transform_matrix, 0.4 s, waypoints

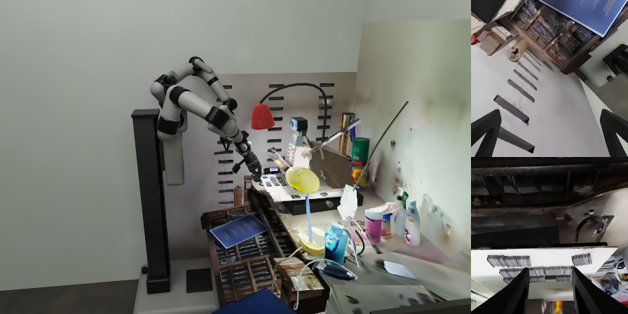R 414 -73 152, 46 1 -89, 2 100 2, 38. L 307 176 225, 1 1 -100, -71 -70 -1, 89. Camera 27 -1746 872, 15 93 -34, 99 -16 0
right matrix: -0.886 0.017 0.463 0.414 0.025 1.000 0.009 -0.073 -0.463 0.020 -0.886 0.152; gripper: 0.038
left matrix: 0.701 -0.714 0.006 0.307 -0.714 -0.700 0.015 0.176 -0.006 -0.015 -1.000 0.225; gripper: 0.089

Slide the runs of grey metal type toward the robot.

right matrix: -0.869 -0.078 0.488 0.421 -0.067 0.997 0.040 -0.063 -0.490 0.002 -0.872 0.151
